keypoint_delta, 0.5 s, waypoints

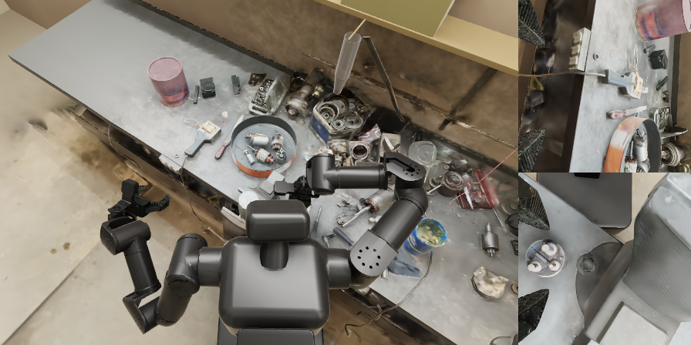R 107 1252 524, -26 97 1, 1 -1 100, 75. L -424 1151 575, 30 58 76, 92 2 -38, 95. Camera 1293, -2 87 49, 100 2 0

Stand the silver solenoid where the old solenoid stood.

R500505500500499563498501433
